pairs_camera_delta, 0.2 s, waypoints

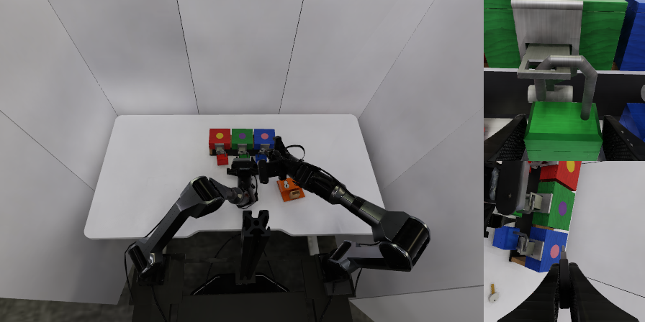R 91 -28 873, -36 -31 88, -17 -90 -39, 7. L 11 -5 1121, 0 -65 76, 100 1 0, 59. Camera 1003, 2 -50 -86

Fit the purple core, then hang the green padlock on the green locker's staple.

R: position x=-2 y=+3 z=+7 rotation rx=-16.9 ry=-7.9 rz=+20.6 grip=-7 | L: position x=+0 y=+3 z=+2 rotation rx=-1.1 ry=-0.4 rz=+0.5 grip=+1
